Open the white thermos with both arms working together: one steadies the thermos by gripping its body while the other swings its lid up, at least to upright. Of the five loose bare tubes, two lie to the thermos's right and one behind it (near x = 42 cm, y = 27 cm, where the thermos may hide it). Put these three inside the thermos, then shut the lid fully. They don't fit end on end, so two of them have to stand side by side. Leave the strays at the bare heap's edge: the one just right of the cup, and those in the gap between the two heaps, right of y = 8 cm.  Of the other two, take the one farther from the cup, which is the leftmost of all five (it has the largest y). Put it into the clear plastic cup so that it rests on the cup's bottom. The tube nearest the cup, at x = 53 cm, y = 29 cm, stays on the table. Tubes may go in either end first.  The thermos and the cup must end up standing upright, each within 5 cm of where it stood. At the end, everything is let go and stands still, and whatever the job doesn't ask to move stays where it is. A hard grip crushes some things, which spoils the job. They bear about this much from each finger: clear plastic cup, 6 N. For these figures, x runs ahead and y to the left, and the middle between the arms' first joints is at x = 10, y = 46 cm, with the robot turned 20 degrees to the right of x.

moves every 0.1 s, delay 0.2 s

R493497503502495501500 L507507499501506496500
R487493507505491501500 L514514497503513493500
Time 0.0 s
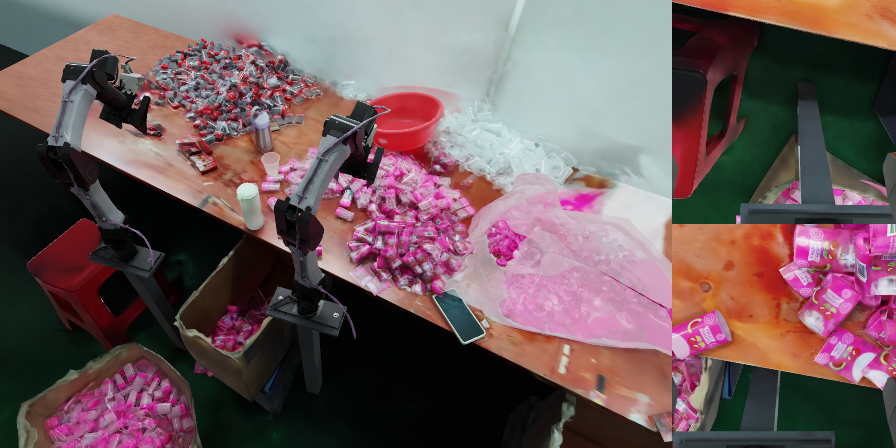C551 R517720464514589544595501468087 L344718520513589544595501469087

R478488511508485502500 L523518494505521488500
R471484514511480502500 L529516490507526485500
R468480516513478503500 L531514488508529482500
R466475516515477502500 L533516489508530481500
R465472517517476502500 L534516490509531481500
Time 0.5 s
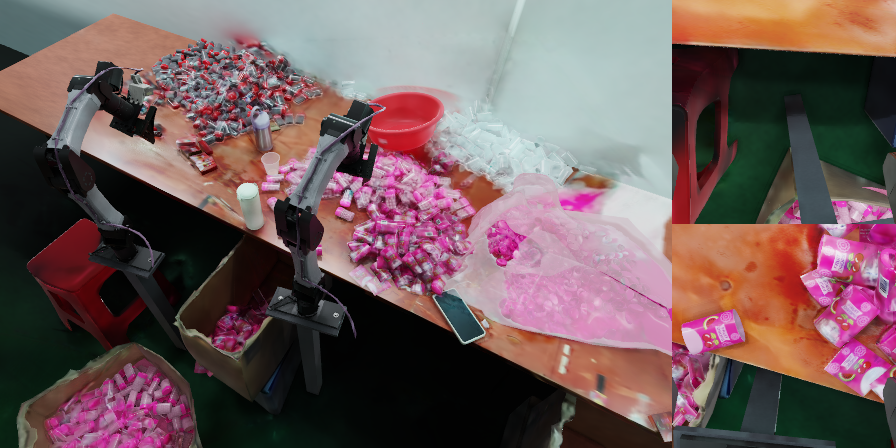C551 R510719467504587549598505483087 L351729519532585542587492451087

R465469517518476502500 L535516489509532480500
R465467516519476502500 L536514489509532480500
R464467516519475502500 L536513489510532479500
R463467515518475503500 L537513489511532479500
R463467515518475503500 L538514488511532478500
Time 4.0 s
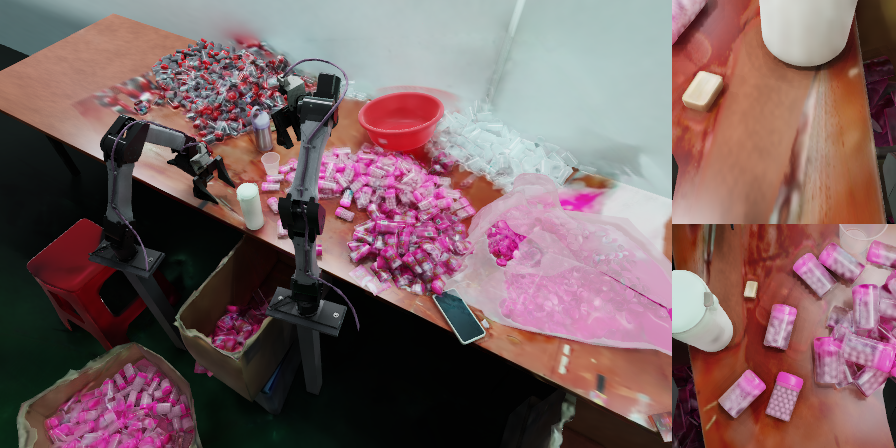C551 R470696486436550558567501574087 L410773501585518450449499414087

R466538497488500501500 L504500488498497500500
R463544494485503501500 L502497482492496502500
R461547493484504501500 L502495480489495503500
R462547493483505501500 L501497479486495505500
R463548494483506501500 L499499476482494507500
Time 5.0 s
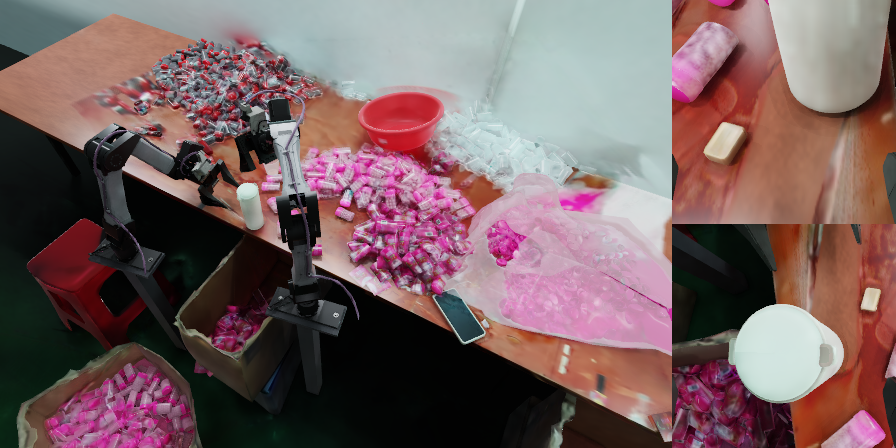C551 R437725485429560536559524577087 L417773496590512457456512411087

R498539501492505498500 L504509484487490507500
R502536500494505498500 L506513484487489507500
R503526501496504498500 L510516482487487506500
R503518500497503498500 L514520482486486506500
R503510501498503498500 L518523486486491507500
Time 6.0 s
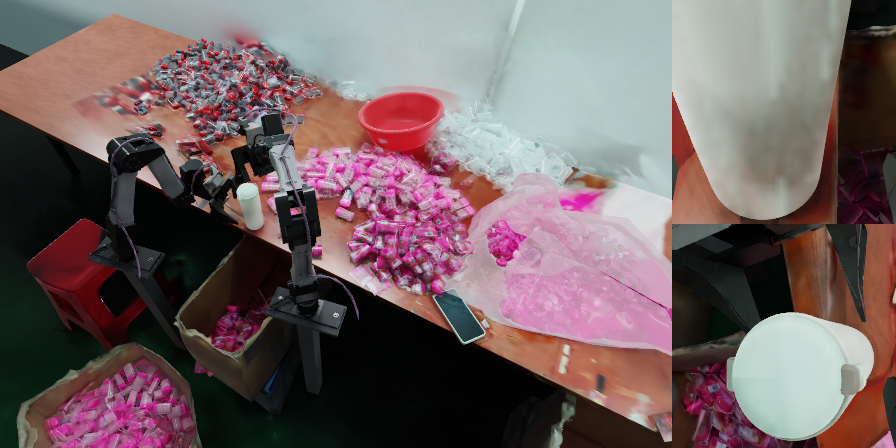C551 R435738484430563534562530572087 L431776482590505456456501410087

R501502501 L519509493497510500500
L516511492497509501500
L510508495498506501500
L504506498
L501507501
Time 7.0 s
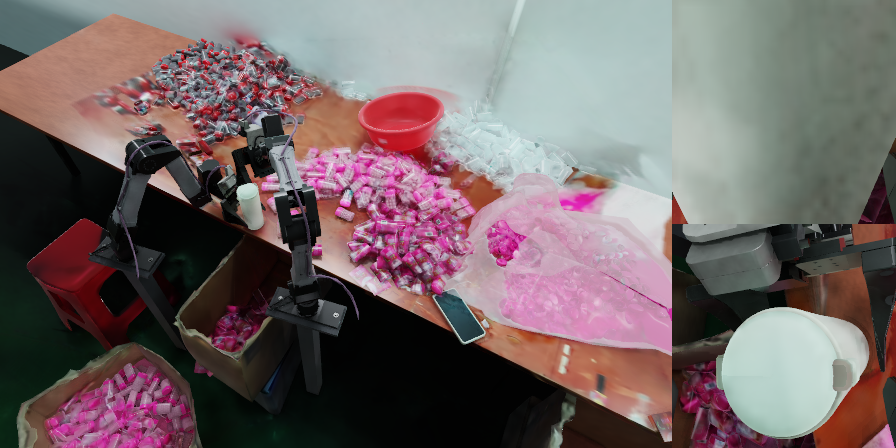C551 R435739485431564534563530571087 L437778479582503443443500418087

L502503503
L501499503
L501499503
L501499502
hold
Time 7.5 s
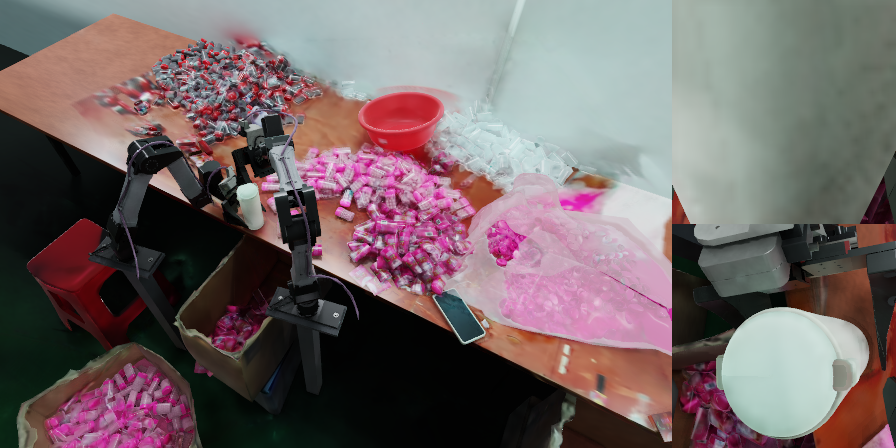C551 R435739485431564534563530571087 L438779479583503444444499417087

hold
hold
hold
R498506499500498500500 L498500501501500500460
R497512498500496500500 L497500502501500499460
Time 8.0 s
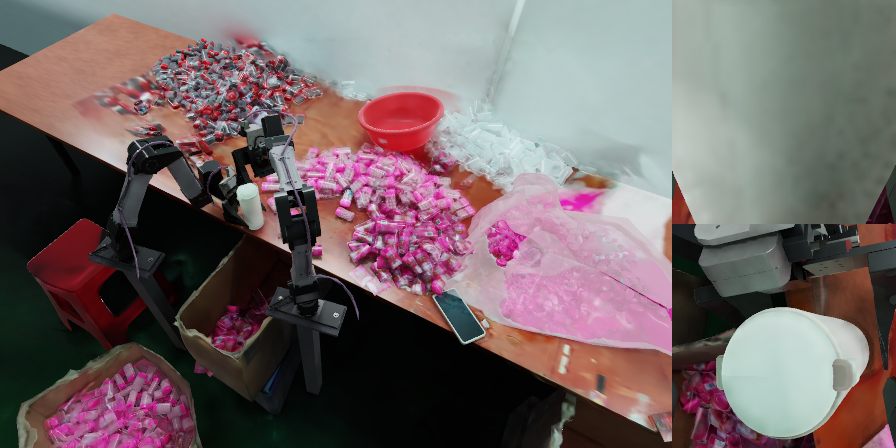C551 R435739485431564534563530571087 L438779479583503445445499417079

R497517496499497500500 L497499501501500499460
R497519496499497500500 L497500501501500500460
R496514495 L497500500501500500460
R496507494 L497500500501500500460
R495502494 L497500500
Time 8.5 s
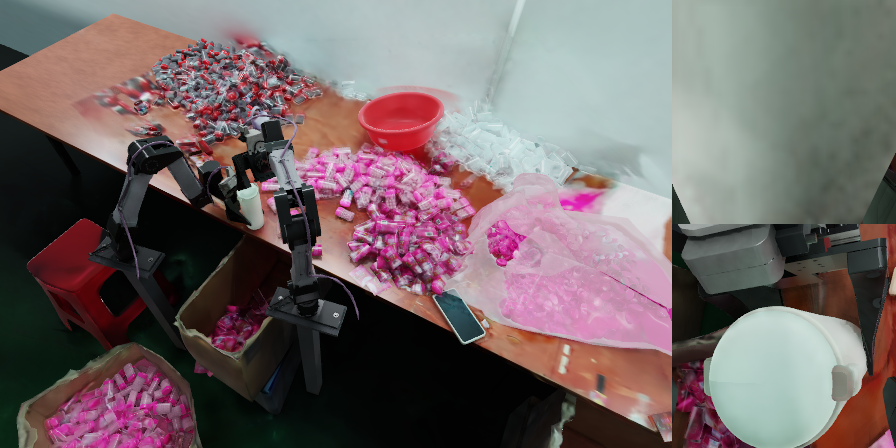C551 R434745484431565533562530572087 L438779479583503444444499417063

R495499494 L497499500
R496497494 L498499500
R497496494 L498500500
R498492495 L498500501
R499487496 L498500500
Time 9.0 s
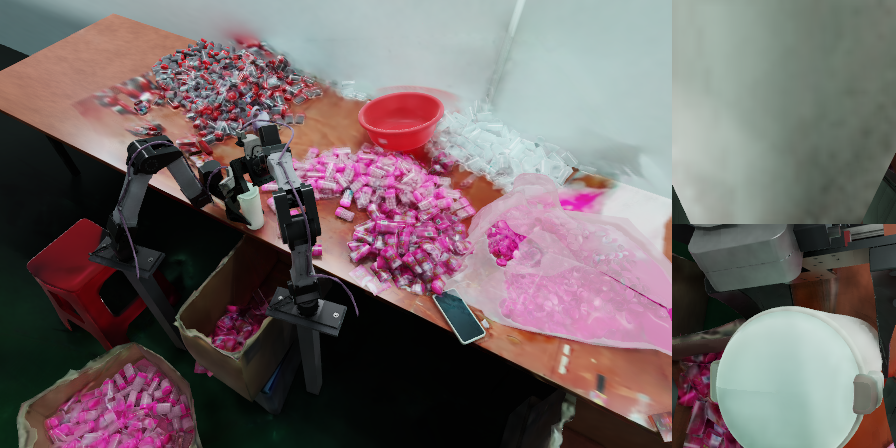C551 R432747482431565530561530574087 L438779479583503444444500417063

R499482496 L498500500
R499478496 L498500500
R497471495503501502500
R495463496505501502500
R491458492505501503500
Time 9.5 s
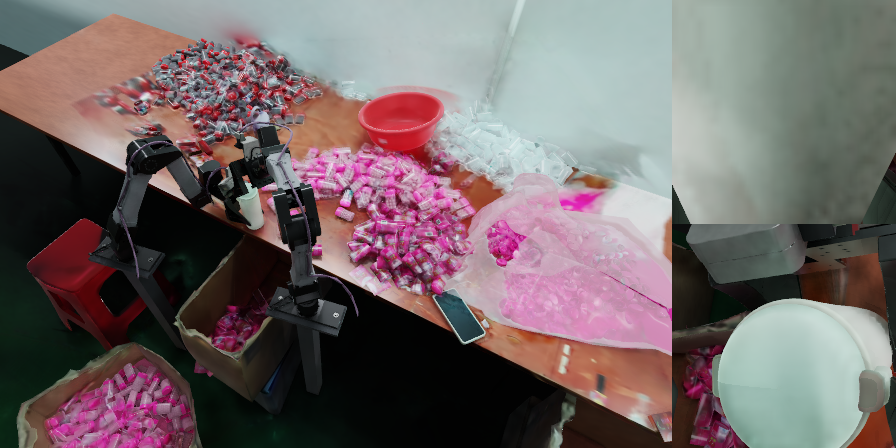C551 R432747481431567528561532573087 L438779479583503444444502417063

R488455489505501503500
R484457484504500503500
R481460479503500504500
R480467476502500504500
R482473477502502503500
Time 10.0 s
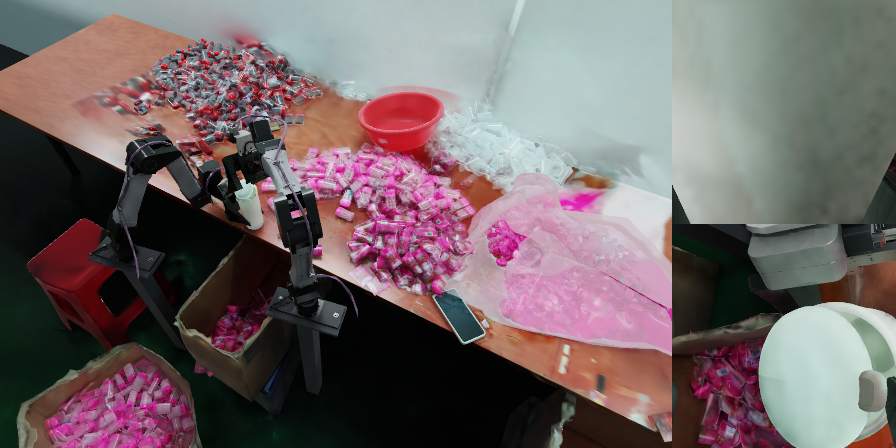C551 R427738476431566530561530574087 L437779479583503444444502417063

R490477485503503502500
R493483488503504501500
R494488490503504501500
R494491489502503501500
R496492490501503501500
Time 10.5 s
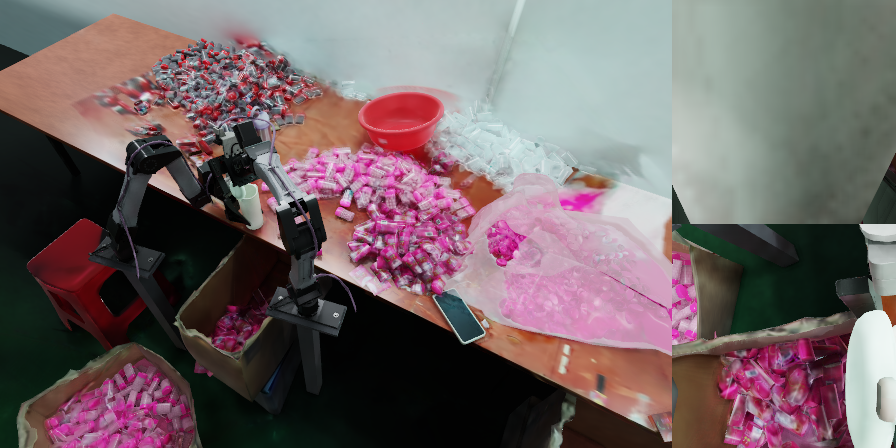C551 R421734469430565529559530575087 L437779479583503445445500417063

R498494492501503501500
R499495493502503501500
R499495492502503501500
R499495492502503500500
R498495493502503500500
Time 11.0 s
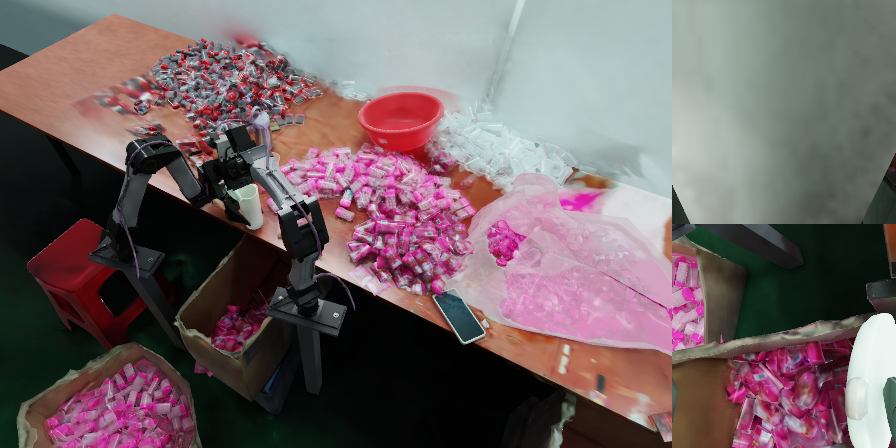C551 R418734465430565529559530575087 L437779479583503445445500417063

R500494495502503501500
R502494498502503501500
R504493499502503501500
R503493500502502501500
R503492500
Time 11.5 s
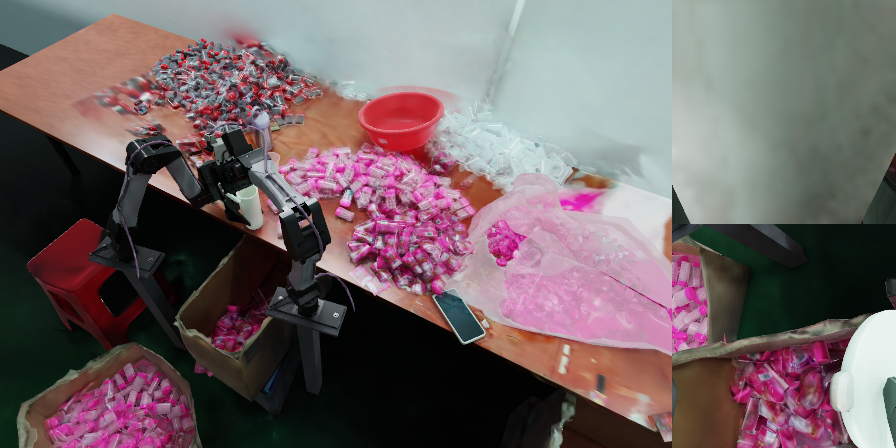C551 R416735464430565530560530574087 L437779479583503445445500417063

R503492500
R503493500
R502495500
R501498501
hold
hold
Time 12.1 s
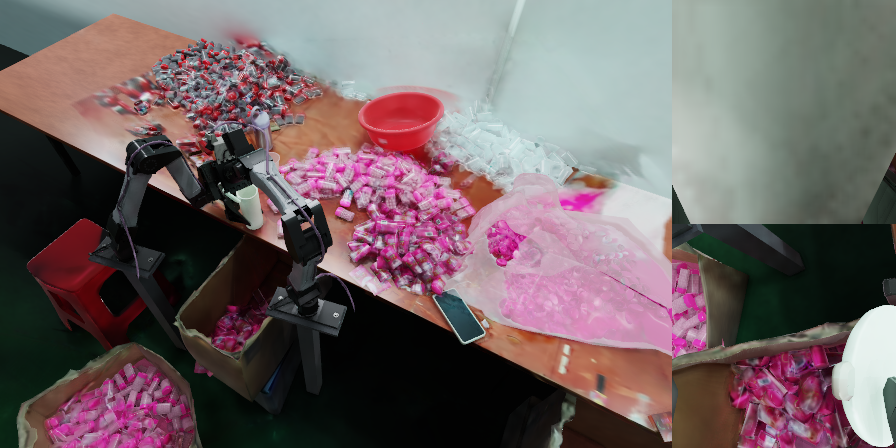C551 R417733463430564532560530574087 L437779479583503445445500417063

R516498492500501500481 L500494500504499498490
R531497484500500500481 L500489500507498497490
R547502479501504499489 L500488500512497494490
R553506481504506499500 L500486500517496491490
R555524489506512497500 L501487500522495489490
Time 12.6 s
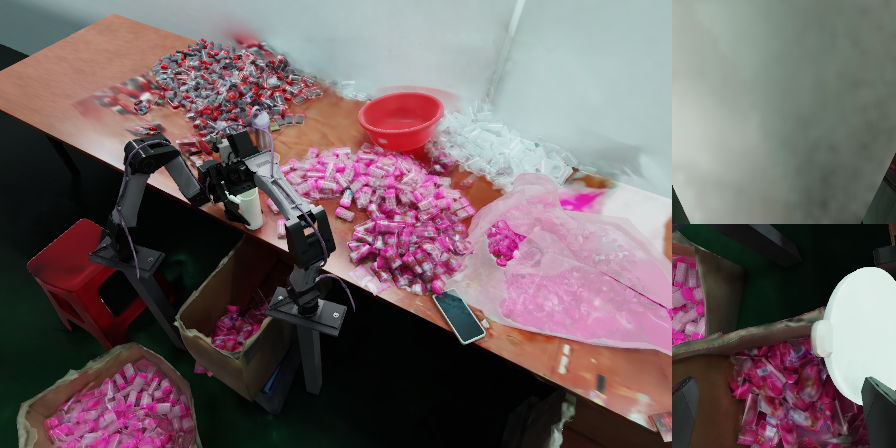C551 R425732460432564535564529571068 L436779479584505446446502416063

R555538497508518495500 L502487501525494488490
R551550506509523493500 L503487501527494486490
R549554511509528491500 L504488501528494486490
R542558517508530491500 L503489501528493486490
R538562521507533491500 L504490502528492487490
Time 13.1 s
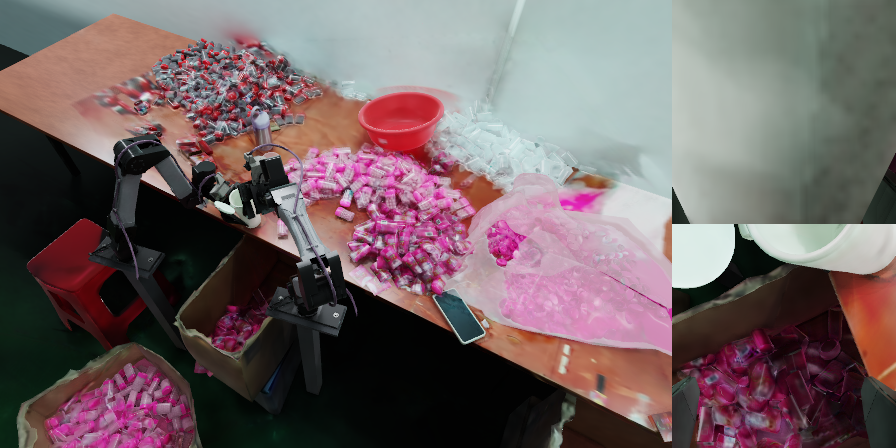C551 R447748458447558561582516556068 L434778478588509453452531418063

R531562522505533492500 L504490503528492487490
R526561520504532492500 L504490504528491487490
R522551517504528493500 L503490504526492488490
R522545514502526493500 L503489503525492489490
R520538510501522493500 L503489503522493490490
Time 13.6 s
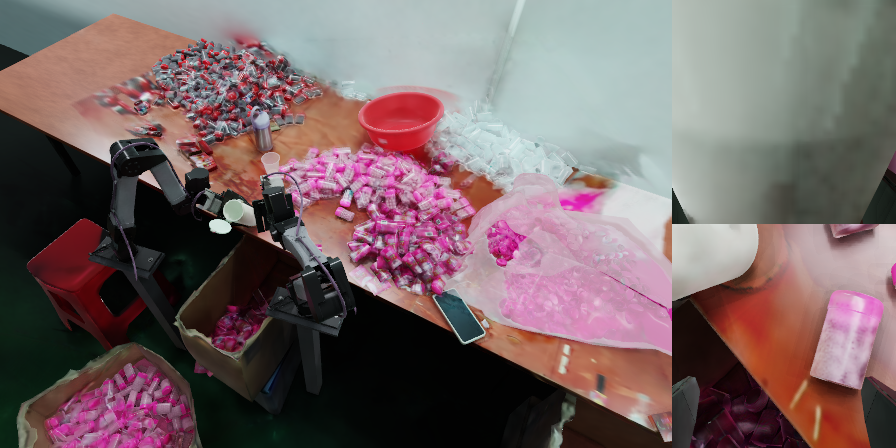C551 R453767467472551581596506528068 L434778477592511462463558427063

R517531508501518494500 L503488503520493490490
R514521504500513495500 L503488503517495491490
R512514500499508496500 L503489501514496493490
R508507499499505497500 L503492500509498495490
R505506499499503498500 L504492499506499496490
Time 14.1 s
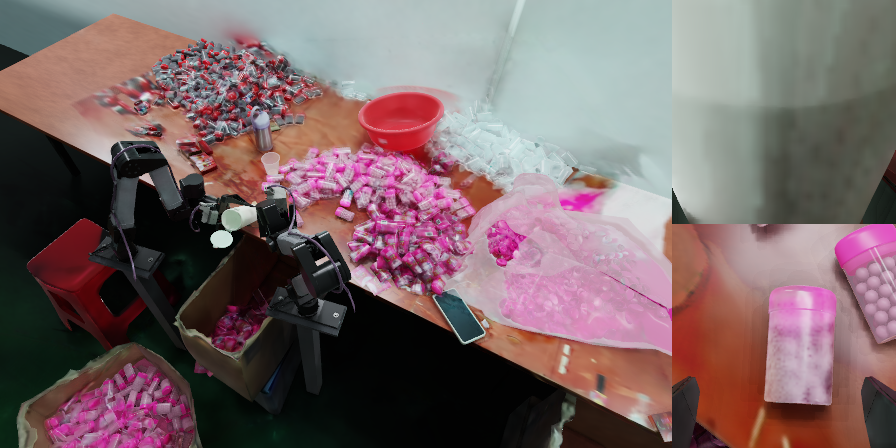C551 R458777470491550586600501509068 L433777479595510471474576441063

R504506499 L504492498504500496490
R503506498 L504493497503500497490
R502506498 L503494496502500498490
R501504499 L502497497
R501502500 L501496499
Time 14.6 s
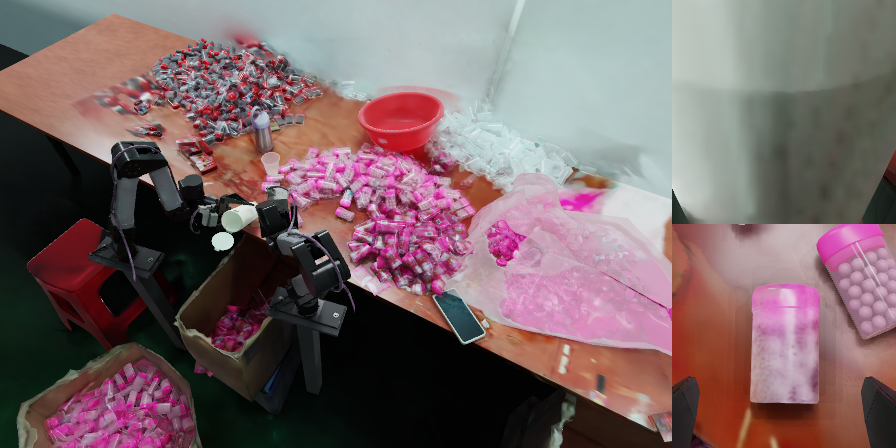C551 R458778470494550586600500507068 L434776479596509473476579444063

R500501500 L501496500
L501496500
L501496500
L501496500
L501496500
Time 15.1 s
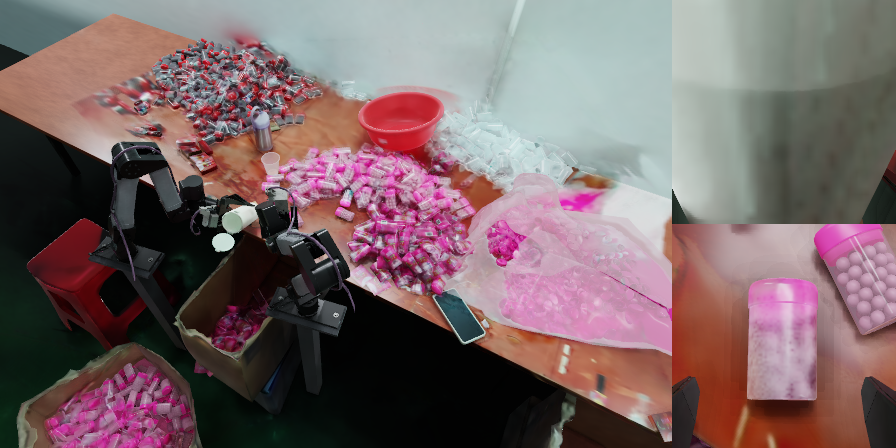C551 R459778470494551586600499507068 L434776478596509473476579444063

L501496500
L500496500
L500497500
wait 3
R500507502
R500514504
R501518504
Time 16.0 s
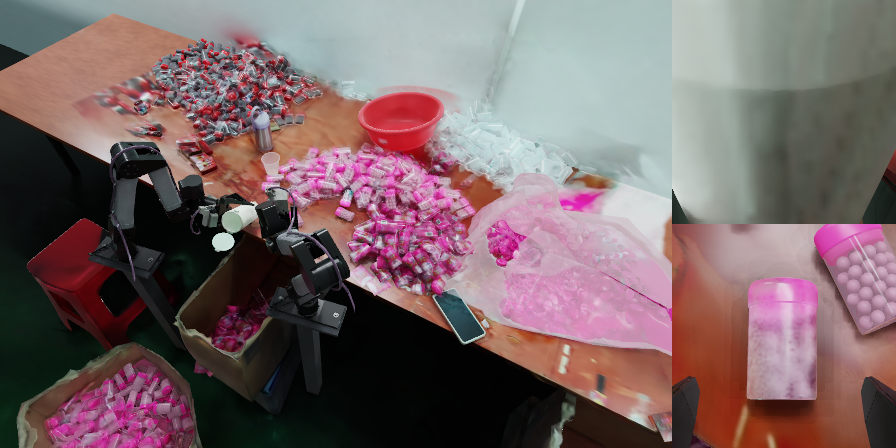C551 R458778471494550586600500507068 L434775478596509473477580444063

R502518502
R502514502
R502511501499500499500
R502510501
R502509501
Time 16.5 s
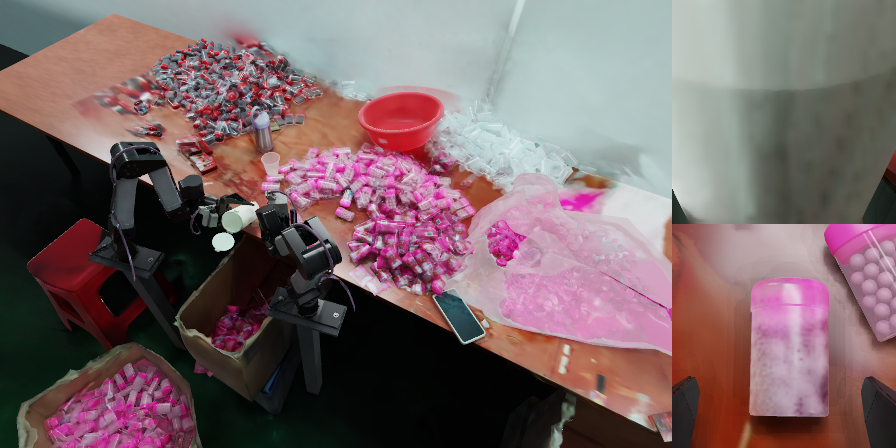C551 R458785472494550586600500507068 L434775478596509473477580444063

R502509500
R503509500
R503506500
R502504500
R502501500
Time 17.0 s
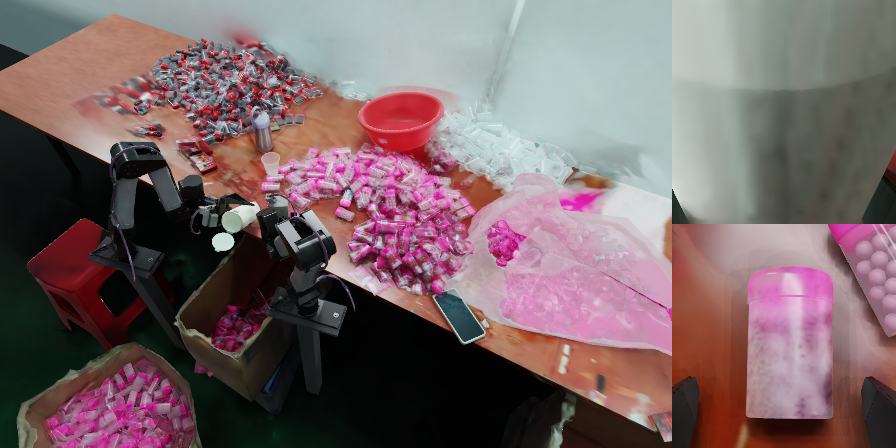C551 R458788472494550586600500507068 L434775478596509473477580444063

R502501501
R502500501
R502501501
hold
hold
hold
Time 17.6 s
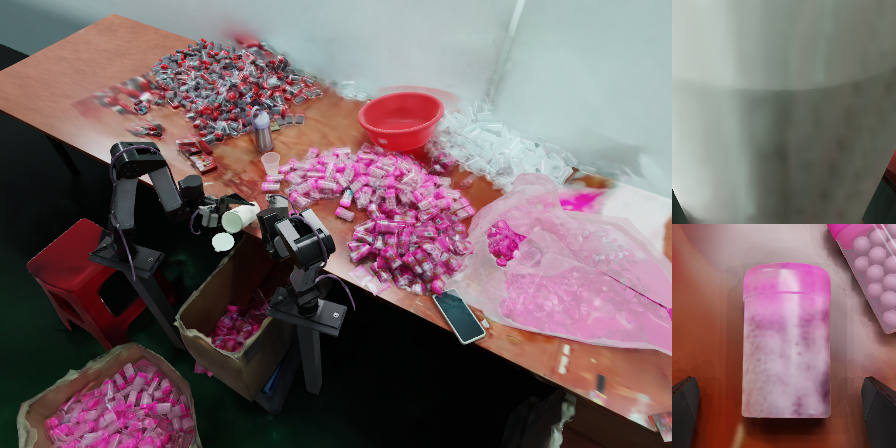C551 R458788472495551586600499506068 L434775478596509473477580444063

hold
hold
R499500500499500500494
R500499500500500500494
R500499500500500501488
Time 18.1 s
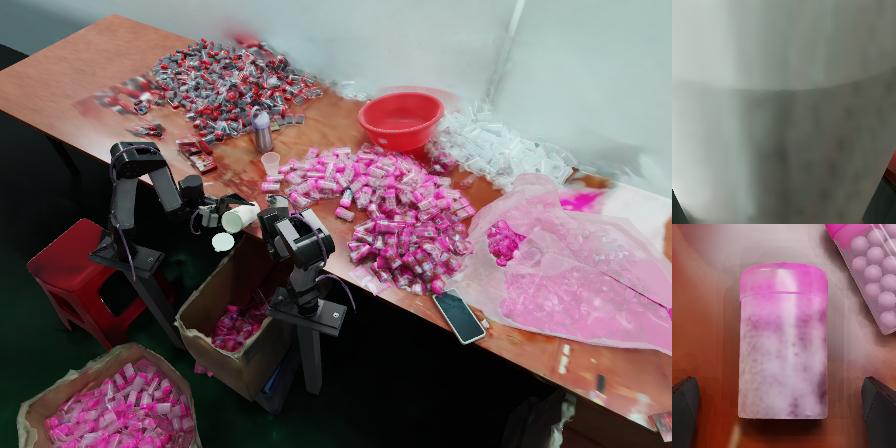C551 R458788472494551586600499507065 L434775478596509473477580444063

R500499500500500501488
R499499500500500500488
R499499500500500500488
R500499500500501500488
R499498501500500500488
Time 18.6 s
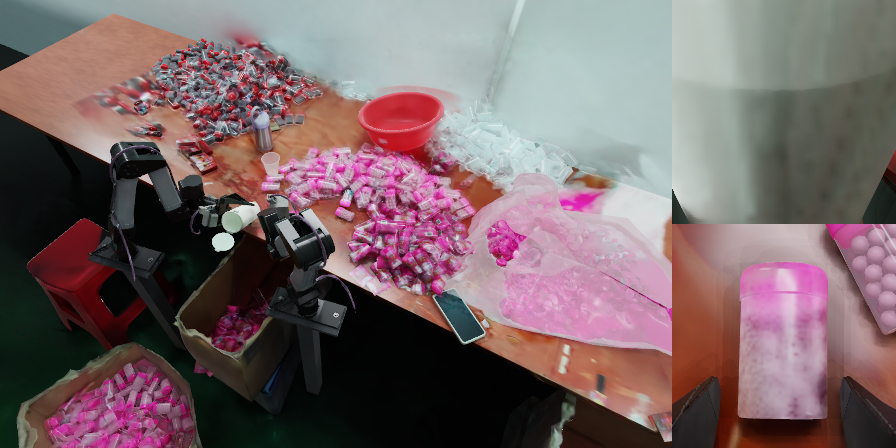C551 R458789472494551586600499507043 L434775478596509473477580444063

R499497501501500500488
R499497502501500501488
R499497501501500501494
R499497501501500500494
R499483501501500500494
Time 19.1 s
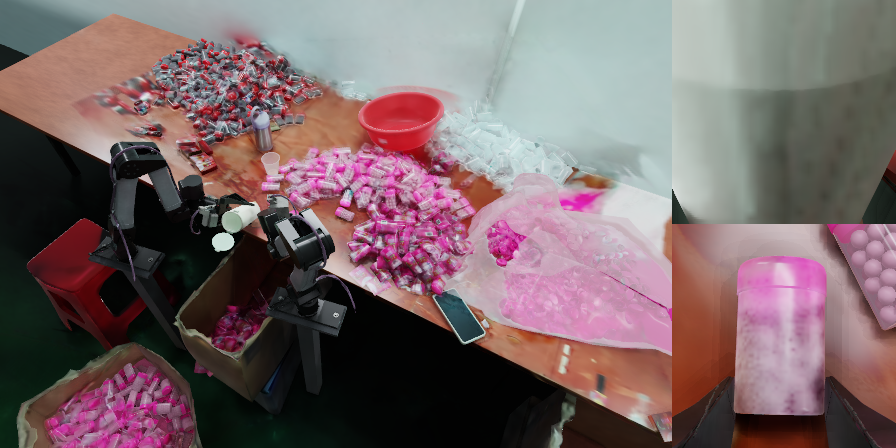C551 R459789472494552585600499507036 L434775478596509473477580444063

R499469501501501500504
R493456501501502502500
R487448502503502504500
R482447498502503505500
R482448495501505505500
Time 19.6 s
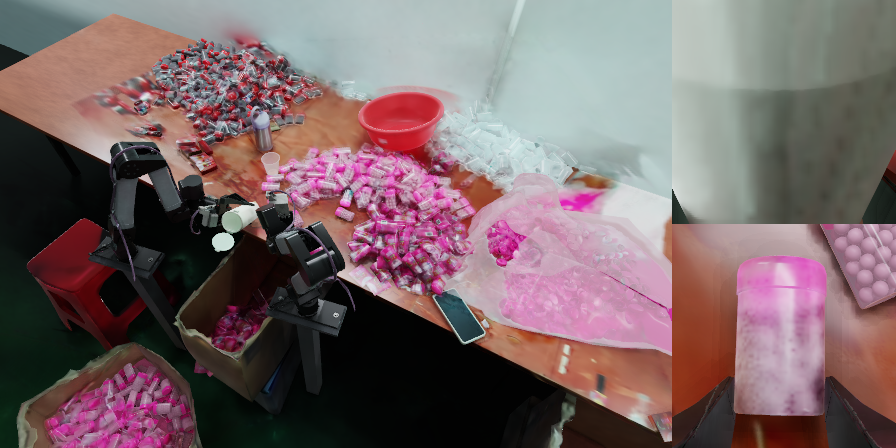C551 R458779468496558582600496508036 L434775478596509473477580444063

R481446493501507505500
R481444492501508505500
R480441492501509506500
R480440491501509507500
R479440491500510507500
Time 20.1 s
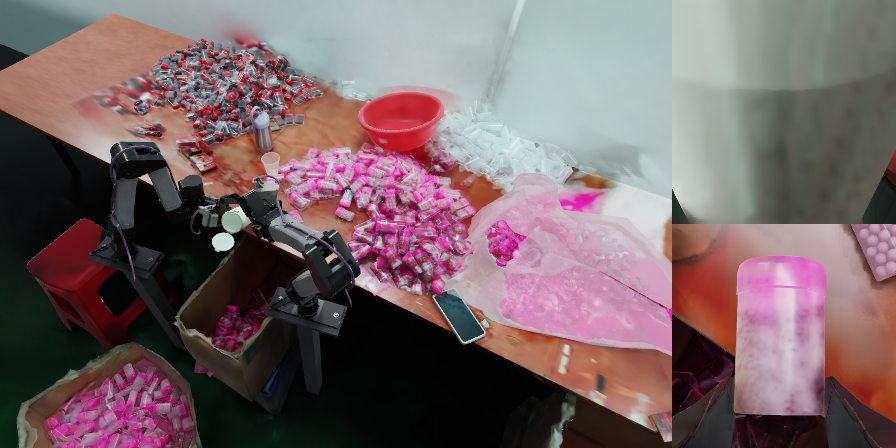C551 R452763460497564577600496507036 L434775478596509473477580444063

R478443489499510506500
R476444489498510506500
R475445488498510506500
R471450488497511507500
R467456488495512508500
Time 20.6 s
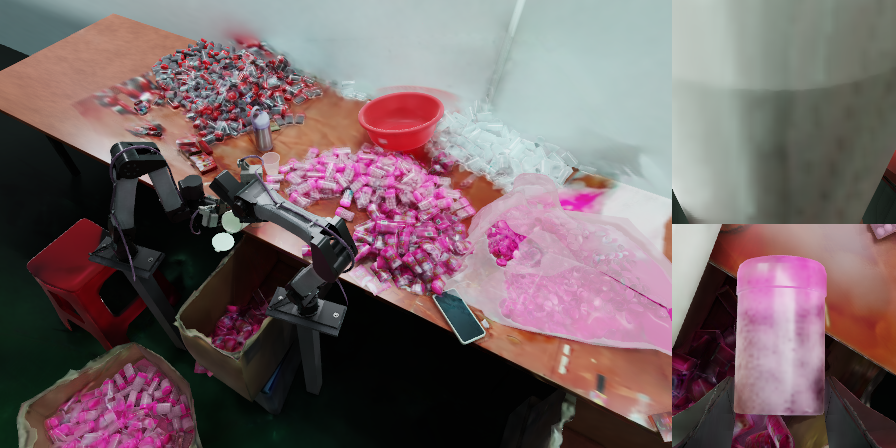C551 R445739451503572569600496501036 L434775478596509473477580444063

R460478490490514508500
R453497490485516508500
R454521492482515508500
R457534493482514508500
R467535494484512506500
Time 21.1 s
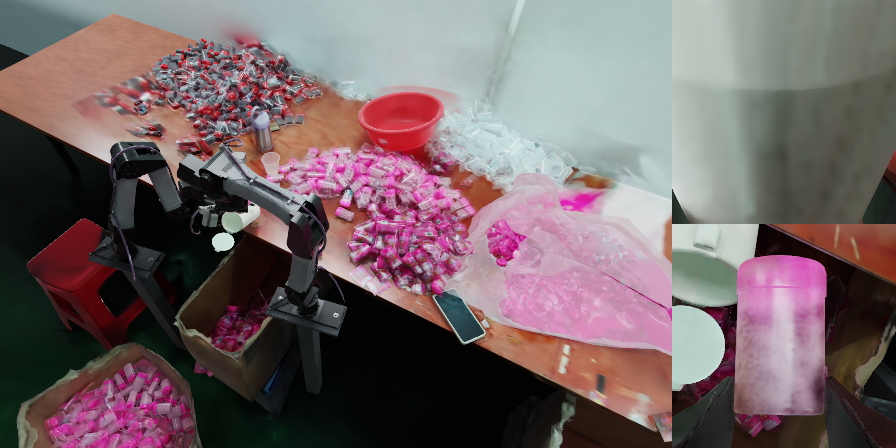C551 R433733446510582557599497488036 L434775478596509473477580444063

R470530496486510506500
R475525499488508505500
R479522501490507504500
R485514502494505503500
R489508502497504503500
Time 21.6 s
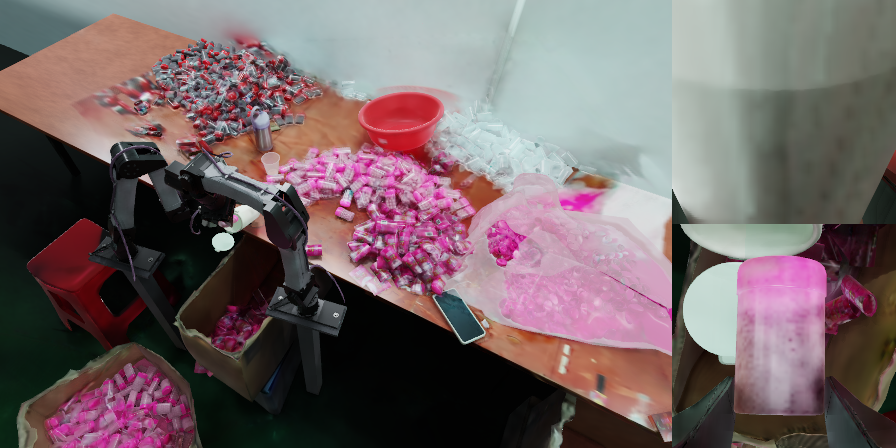C551 R423745444512591539598497478036 L434775478596509473477580444063

R493503503499503502500
R494503504499503501500
R495502504
R495502505
R496502504
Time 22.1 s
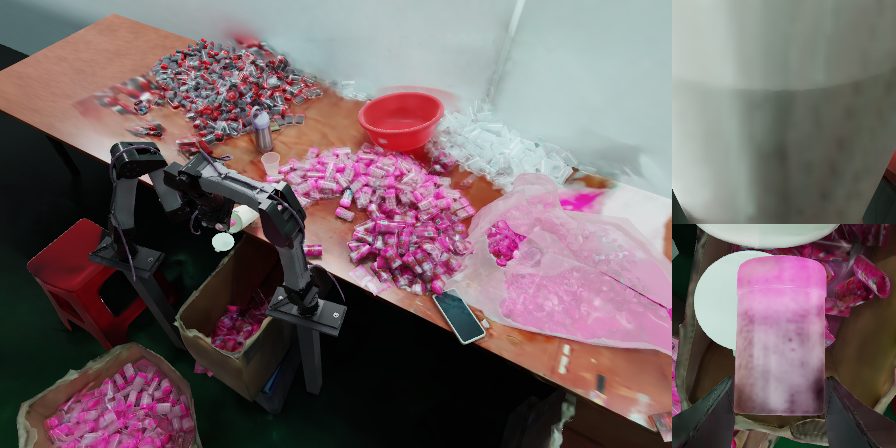C551 R421746443511593536597498476036 L434775478596509473477580444063

R498501503
R499500502
hold
hold
hold
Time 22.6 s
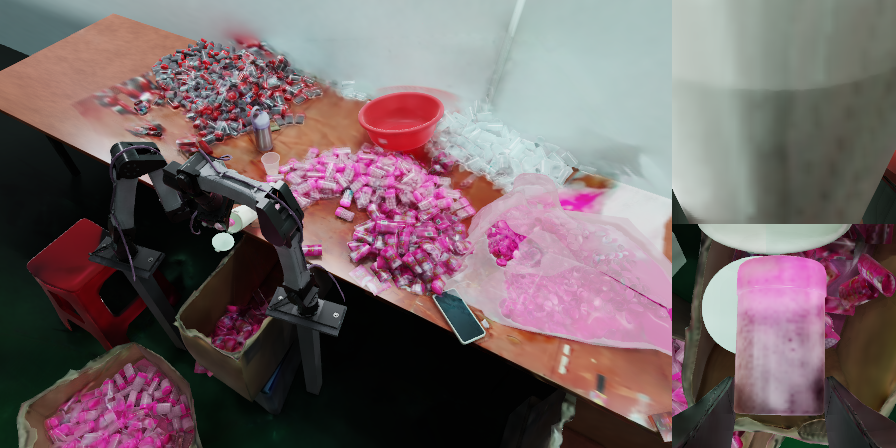C551 R421747444511593536597498474036 L434775478596509473477580444063

hold
R500505501500498501500
R500510502500496502500
R505513504499496500500
R512514503498496497500
R513514506499497498500
R513516508499497498500
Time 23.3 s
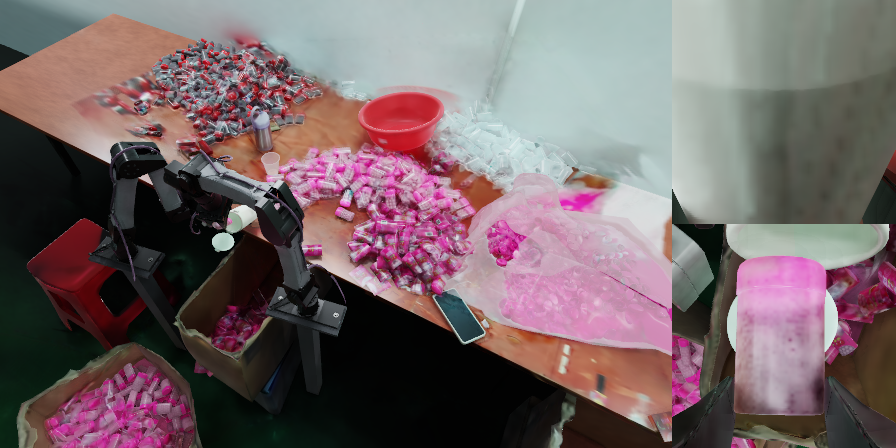C551 R419749447508593537597502475036 L434775478596509473477580444063

R513512503498497497500
R512510503499497497500
R510511503499497498500
R511513503498497498500
R511511501498497497500
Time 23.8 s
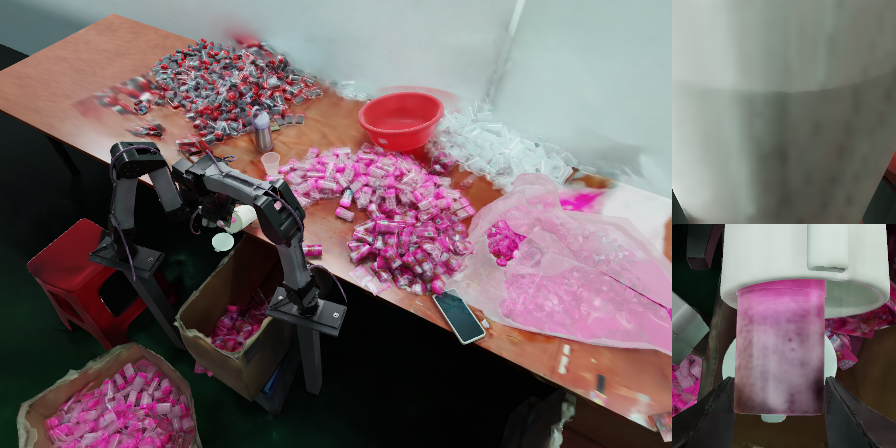C551 R420754452507592537597503475036 L434775478596509473477580444063

R511510499498497497500
R509510499498497497500
R510511500498498497500
R510512500498498497500
R510513499498498497500
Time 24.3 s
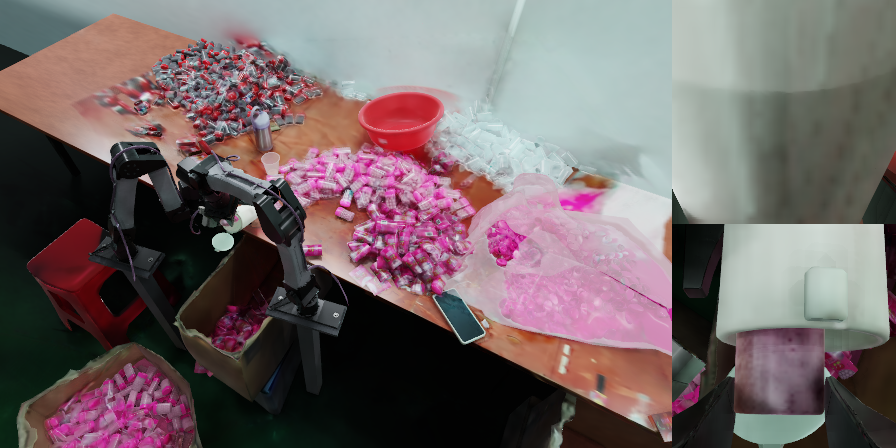C551 R421756455506592538597503475036 L434775478596509473477580444063

R509511497498498497500
R508509495498498497500
R507507494498498497500
R507507494498498497500
R507507494498498497500
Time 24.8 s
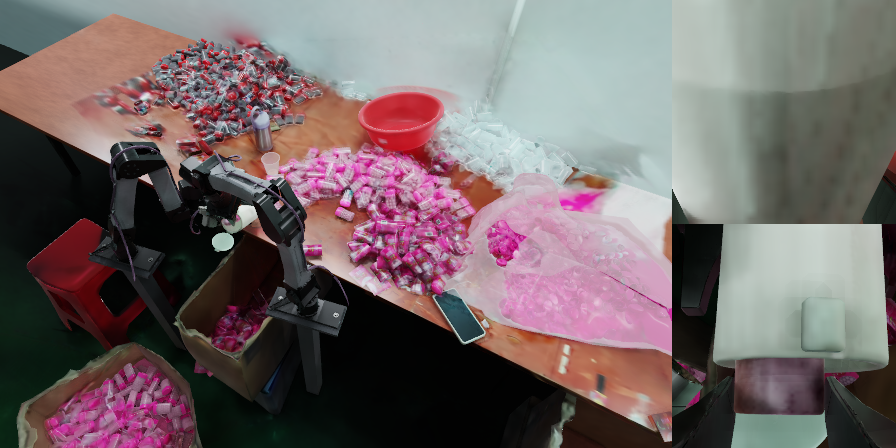C551 R422757456507592538597503475036 L434775478596509473477580444063

R507507494498498497500
R506505495498498498500
R503502497
R502499499
R501498500
R501498500
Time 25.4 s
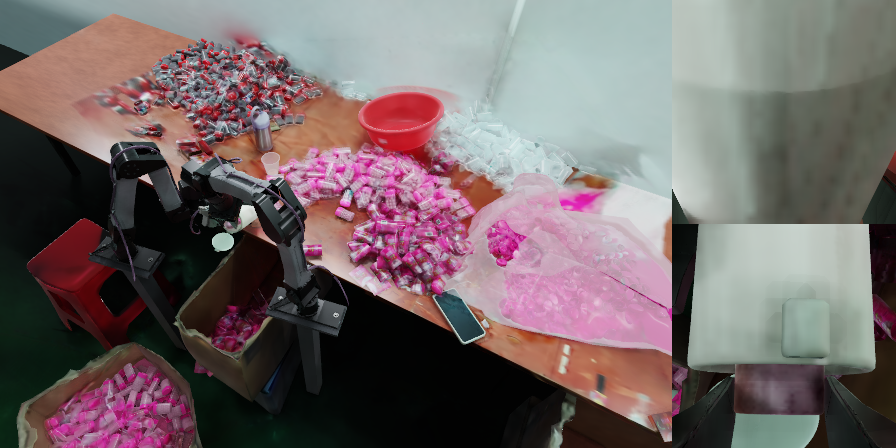C551 R423759455509593536597500477036 L434775478596509473477580444063

hold
hold
R500498500
R500498500
hold
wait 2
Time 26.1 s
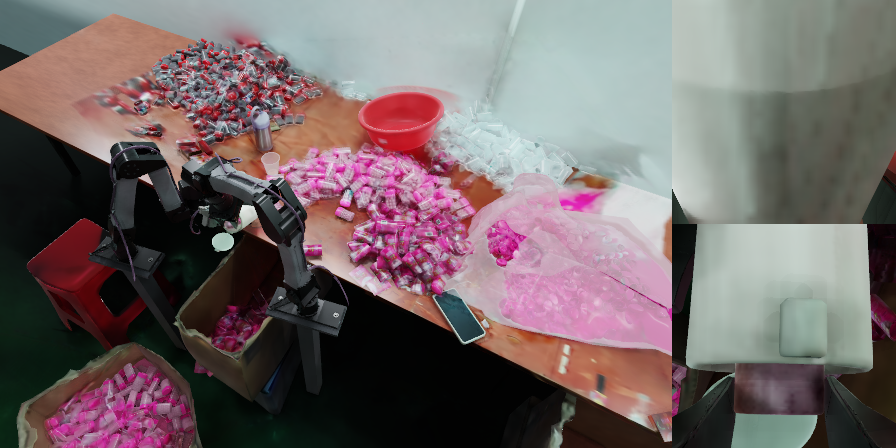C551 R423759455508593536597500477036 L434775478596509473477580444063

hold
hold
R500500499500500500520
R500499499500500500520
R504489490502498500513
R507480481504496500500
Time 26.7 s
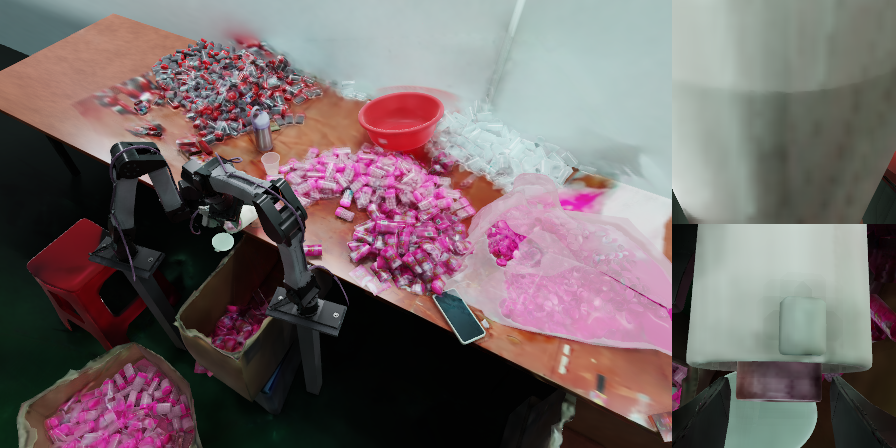C551 R423759455508593536597501477055 L434775478596509473477580444063

R527480484511491501500
R544486491517486501500
R557493499521483499500
R562496506522481496500
R558504511520481493500
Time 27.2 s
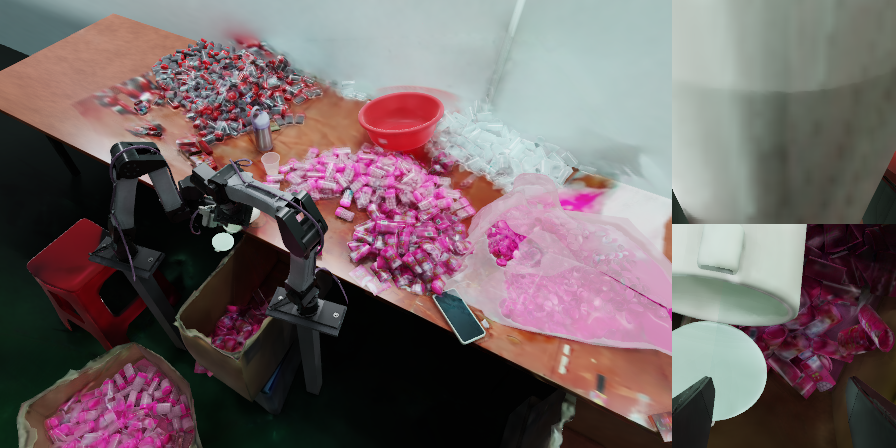C551 R434753449496587550599512489055 L434775478596509473477580444063

R553510514518481492500
R545518518516480491500
R538523518514478491500
R530530521512476491500
R524535523511475492500
